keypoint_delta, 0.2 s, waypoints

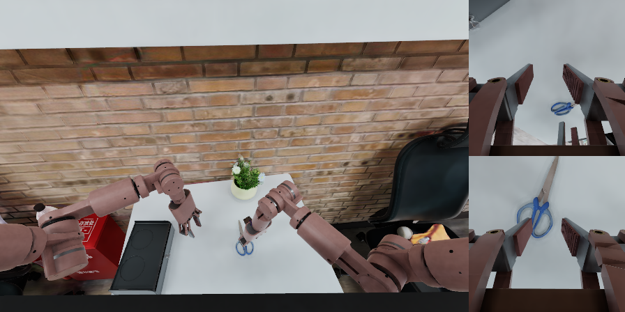R 63 776 346, -7 98 19, 85 -4 52, 42. L -154 754 374, 15 99 -7, 41 1 91, 42. Base. Camera 839, 0 69 72, 100 0 0

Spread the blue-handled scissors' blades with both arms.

R502502500494500508511502495 L500500500502500504499500496 B500500500
